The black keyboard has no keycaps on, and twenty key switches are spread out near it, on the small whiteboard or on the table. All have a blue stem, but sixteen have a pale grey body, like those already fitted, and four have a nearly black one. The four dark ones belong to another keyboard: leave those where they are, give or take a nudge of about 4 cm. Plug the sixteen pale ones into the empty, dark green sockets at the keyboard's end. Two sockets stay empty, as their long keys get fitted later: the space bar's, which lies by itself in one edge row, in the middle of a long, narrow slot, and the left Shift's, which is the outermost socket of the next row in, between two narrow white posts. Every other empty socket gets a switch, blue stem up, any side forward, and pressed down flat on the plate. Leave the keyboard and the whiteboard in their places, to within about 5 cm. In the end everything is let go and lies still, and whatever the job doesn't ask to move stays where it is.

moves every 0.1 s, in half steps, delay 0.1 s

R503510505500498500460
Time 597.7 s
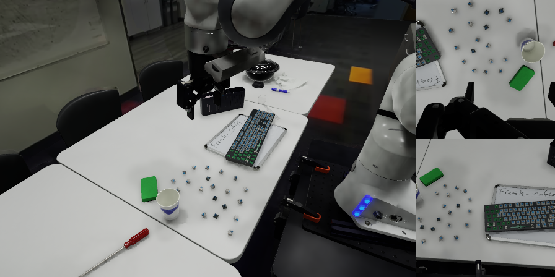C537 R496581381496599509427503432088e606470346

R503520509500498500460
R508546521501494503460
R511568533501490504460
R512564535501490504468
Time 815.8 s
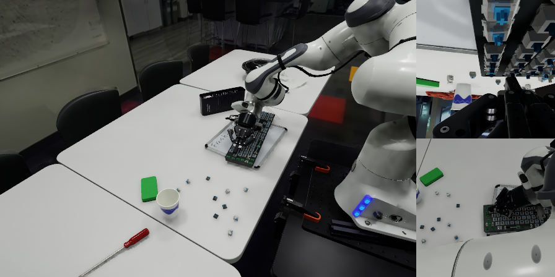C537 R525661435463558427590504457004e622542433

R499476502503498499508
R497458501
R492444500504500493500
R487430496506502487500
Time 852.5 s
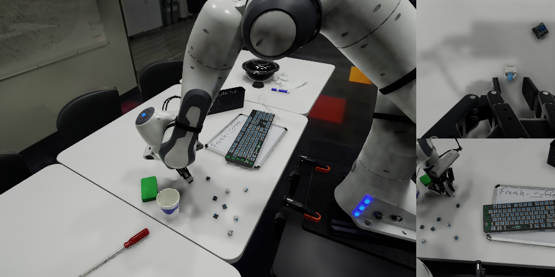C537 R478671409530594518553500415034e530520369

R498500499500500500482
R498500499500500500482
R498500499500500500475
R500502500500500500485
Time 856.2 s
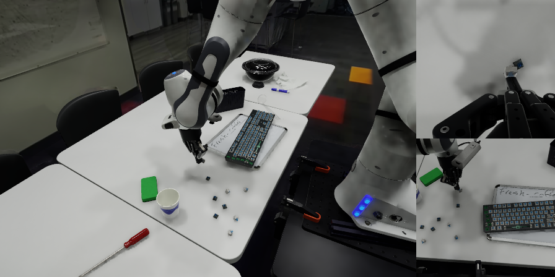C537 R493655417516598489564482425002e550502388

R591476510456478539498
R589476511458478541498
R588478513460478542498
R588478515460480542498
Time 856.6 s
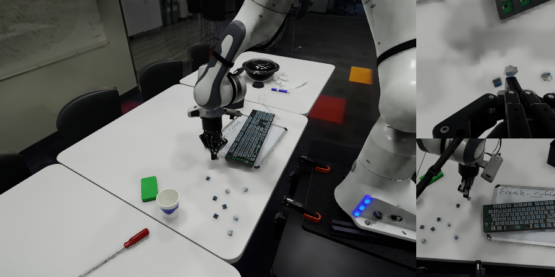C537 R506655421501595468574478436002e565500402

R588478513460480542498
R584482514461480542498
R575488513463482543498
R548490507473486533498
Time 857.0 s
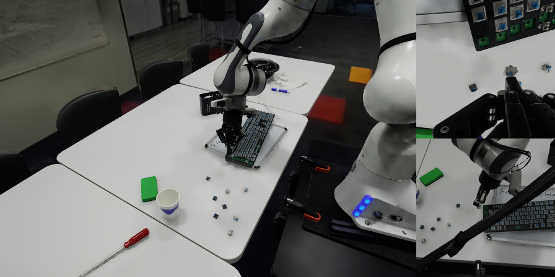C537 R522653425489585449583480447002e579501413

R533496508475488532498
R521498507478490531498
R513498504480490529498
R512502508483494528498
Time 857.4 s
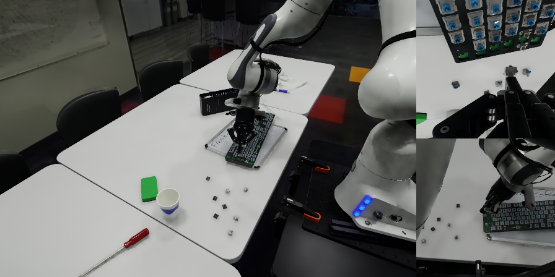C537 R529654426482577439587484454002e588505419

R508504507484494524498
R504504508487496521498
R500502506490496520498
R496504505493498517498
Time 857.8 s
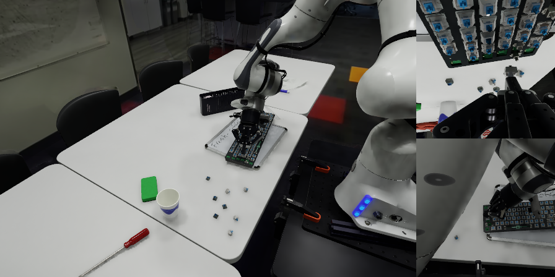C537 R532656428478571433589487457002e592510423

R497504503493498515498
R497504503494498513498
R495504503496498511498
R495502503497498510498
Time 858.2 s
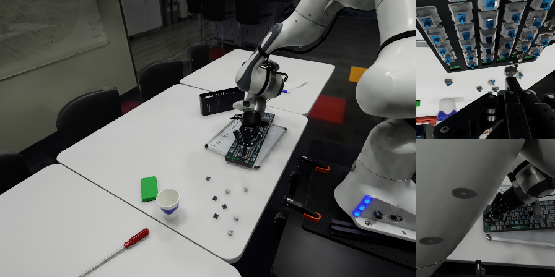C537 R533658428476569431590489457002e594513425

R495498503500498508498
R495494503500498508498e521506507
R497492503500498506498e520502504
R497490501500498506498
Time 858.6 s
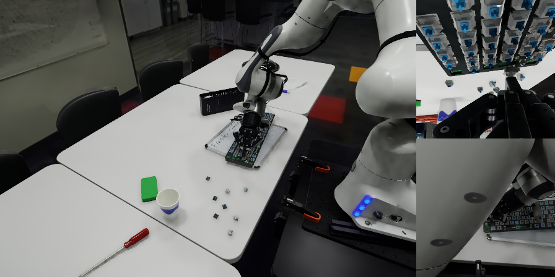C537 R532659428475568431590490457002e594514426

R499492502500496506498
R502492501501496504498
R502494501
hold
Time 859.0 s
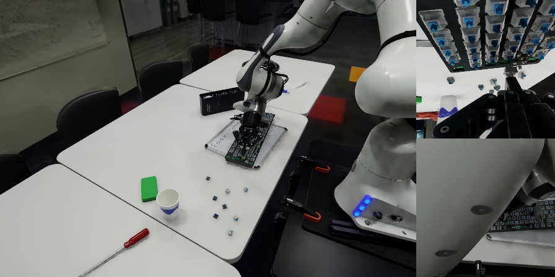C537 R532658428474567431590492458002e596515426

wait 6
R500504500
R497506501
R497508503
R497510503
R496512505
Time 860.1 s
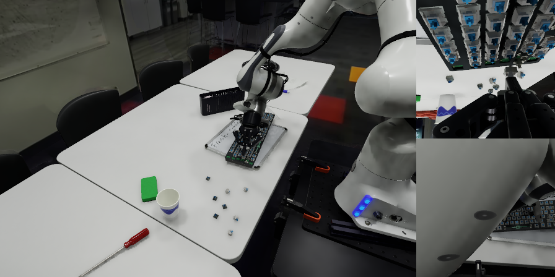C537 R532658428474567430591492458002e597515427

R496512505
R498514506
R498514506
R498514506e506512506
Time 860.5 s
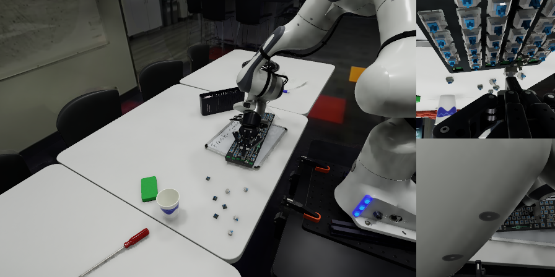C537 R532659428474567430591492459002e597516427

R498514506e506512506
R498512508
R496510507
R495508509
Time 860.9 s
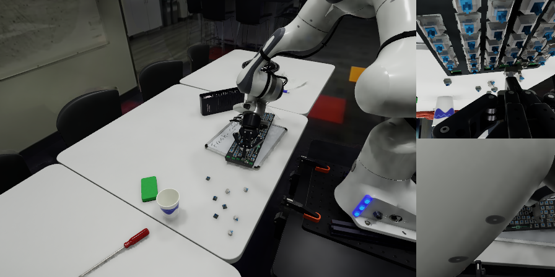C537 R532660428475567430591492460002e597517428

R495508509
R495508509
R495508509
R496508507
R496508507
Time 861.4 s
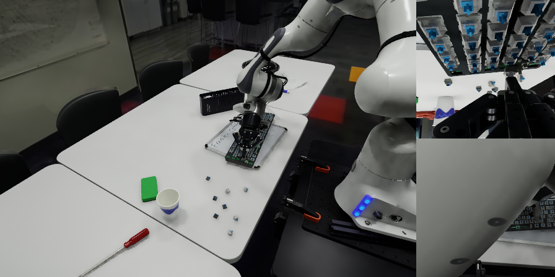C537 R532660428475567430591492459002e597517428

R497506503
hold
hold
hold
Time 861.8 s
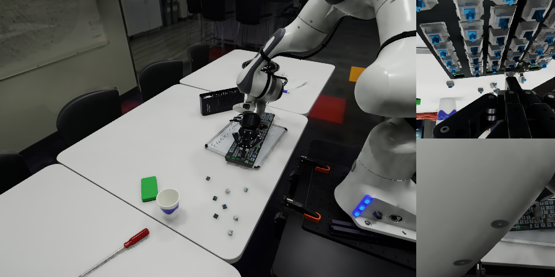C537 R532661429474567430591492458002e597518428

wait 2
R494502498
R491502495
R489502494
R490502493
R492502493
R494502492
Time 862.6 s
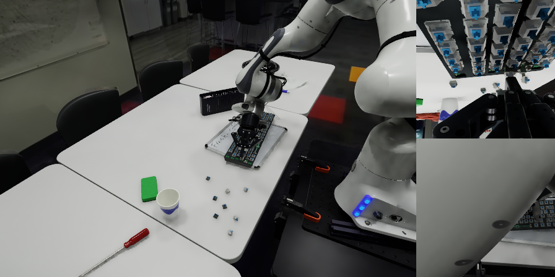C537 R530661429474568431590492458002e597518428

R496502492
R498502493
R500504494
R501504496
R503506497
R503508497
R503508497
R503508497
R503508497
R503508497
R503508497
R503508497
R503508497
R503508497
R501504496
R497500495500502500498
R495500494
R492500491
R492500491
R494500494
R495502494
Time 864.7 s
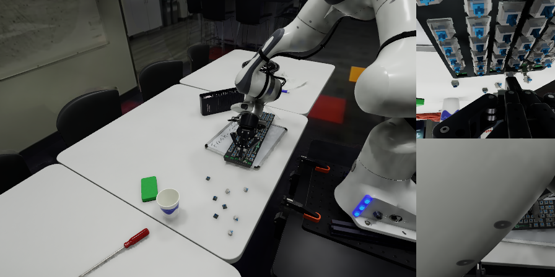C537 R529661429474568431590492458003e597518428

R497502495
R497502495
R497504495
R499506496
R499508497
R499508497
R499508496
R499508497
R499508497
R499508497
R499506497
R499506497
R499506497
R501502498
R500496500
hold
R498498499
hold
R497498497
R497498495
R497498495
R497498495
R497498495
R497498495
R497498495
R497498495
R497498495
R497498495
R497498495
R496500499
R497500501
R495502503
R495504503
R495504503
R495506503
R495506503
R495506503
R495506503
R495506503
R495506503
R495506503
R495506503
R495506503
R496502499
R497498497
R495500494
R492500491
R492500493
R494500494
R495500494
R497500497
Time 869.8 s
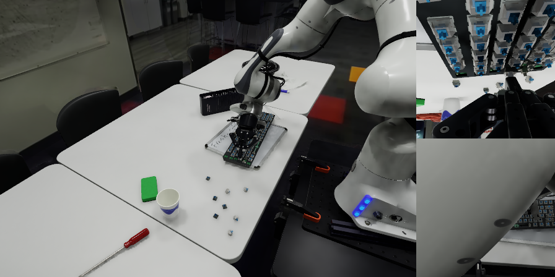C537 R528661428474568431590492458003e597518428

R497502497
R497504497
R499504497
R502502501
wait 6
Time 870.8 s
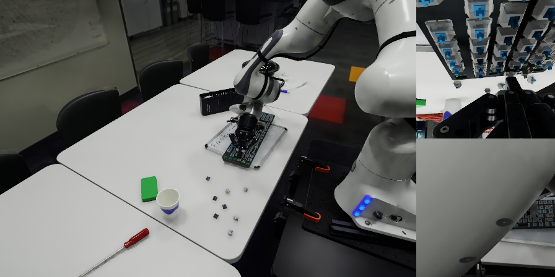C537 R528662428473568432590492457003e597519428

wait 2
R509502499497500501498
R513502498497500503498
R518502495496500507498
R525502495494500511498
R525502495496498511498
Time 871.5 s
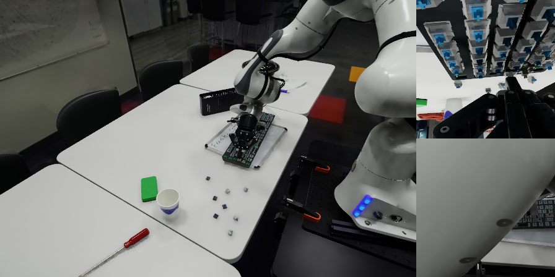C537 R528662428471567431589493456003e597519428

R527502494495498515498
R527502494493496517498e551522512
R527502494493496517498e557528514
R525502495492496518498
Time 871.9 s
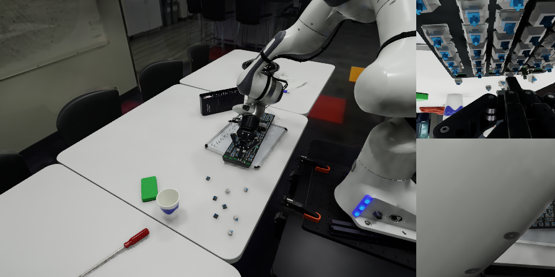C537 R529662428467564431589498455003e600521429

R522502496493494517498
R518502497494492513498
R515502498497492510498
R515502498498490506498e529522507
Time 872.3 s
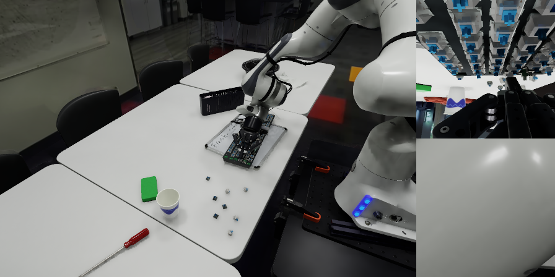C537 R529662428462560430589502454002e605523430

R515502498499490504498e525518506
R515502498499492504498
R515502498497494501498
R515502498497494501498
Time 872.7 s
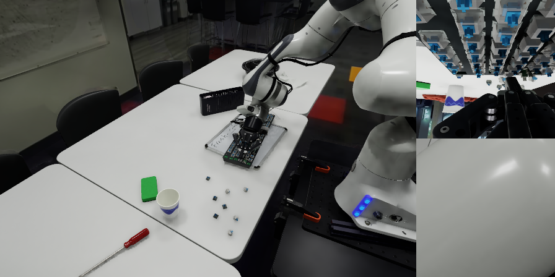C537 R529662428462559429589503455002e607524431

R515502498497494501498
R515502498497494501498
R515502498498494499498
R509498499498492499514
R503494497498492499509
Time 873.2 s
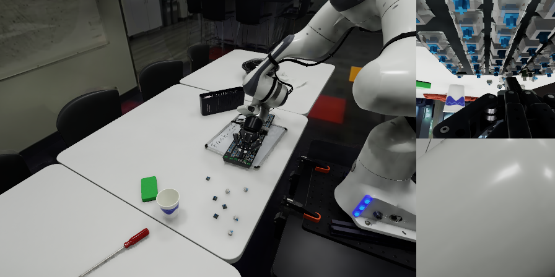C537 R529662428461559429589504454004e607525431

R506476495498494499508
R507458498498494499500e528482492
R509442499502496494500e526458483
R512430495504498489500
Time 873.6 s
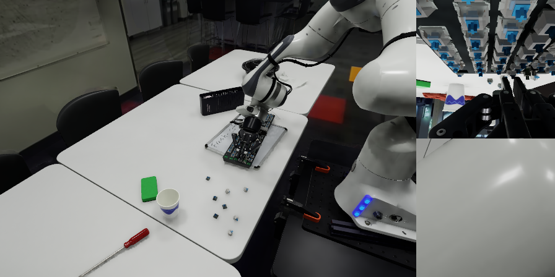C537 R527660427461559429589503455012e607524431

R516436482508506475523
R517446472514510462522
R513458460519514454520
R509466451521516448511
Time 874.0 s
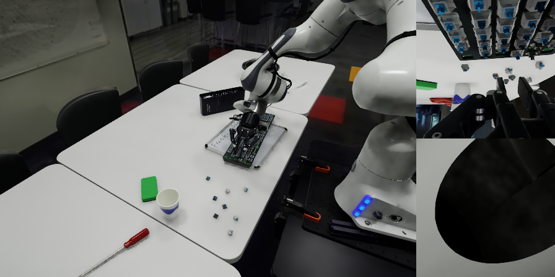C537 R526656425464565433585494448032e606517428

R506470447523520448500
R506472447524522449500
R509474451524524451500
R514474456526526451500
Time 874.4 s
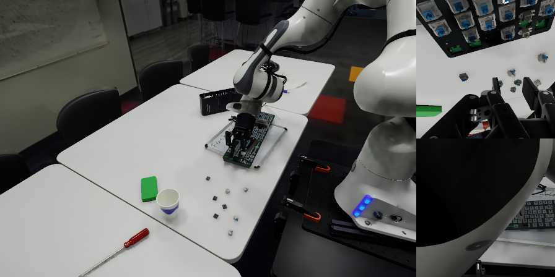C537 R522655417474578443575480438034e596507422

R515474461526528451500
R512474462527530454500
R510474461528532457500
R506474462530532457500
